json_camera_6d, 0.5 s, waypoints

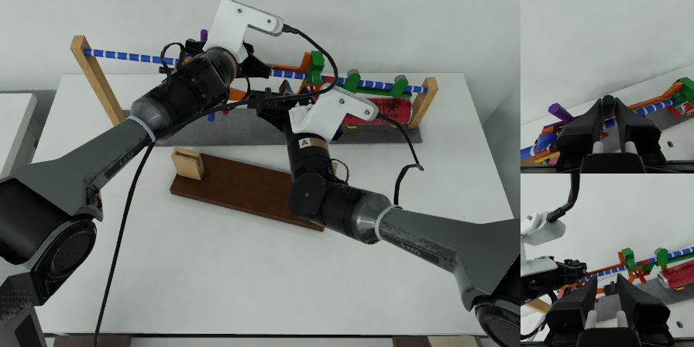R 54 -132 635, -8 -76 64, 88 24 40, 29. L -39 -222 689, 18 -48 86, 95 33 -1, 18. Camera 705, -1 -50 -87
{"right": {"position": [0.054, -0.132, 0.635], "rotation": [0.460, -0.600, -0.654, 0.884, 0.240, 0.401], "gripper": 0.029}, "left": {"position": [-0.039, -0.222, 0.689], "rotation": [0.274, -0.812, -0.516, 0.945, 0.326, -0.012], "gripper": 0.018}}

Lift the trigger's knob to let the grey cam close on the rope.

{"right": {"position": [-0.079, -0.084, 0.685], "rotation": [0.779, -0.510, -0.365, 0.584, 0.378, 0.719], "gripper": 0.030}, "left": {"position": [-0.039, -0.222, 0.689], "rotation": [0.274, -0.812, -0.516, 0.945, 0.326, -0.012], "gripper": 0.000}}
